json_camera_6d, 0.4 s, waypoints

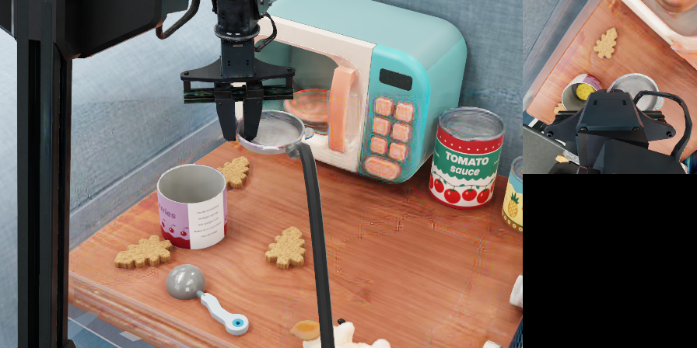R -20 -45 759, 0 81 59, 100 -5 6, 8. Camera 495, 0 -82 -57
{"arm": {"position": [-0.020, -0.045, 0.759], "rotation": [-0.073, -0.583, 0.809, 0.997, -0.046, 0.056], "gripper": 0.008}}

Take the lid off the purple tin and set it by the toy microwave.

{"arm": {"position": [0.019, -0.025, 0.783], "rotation": [0.022, -0.566, 0.824, 1.000, 0.015, -0.017], "gripper": 0.000}}
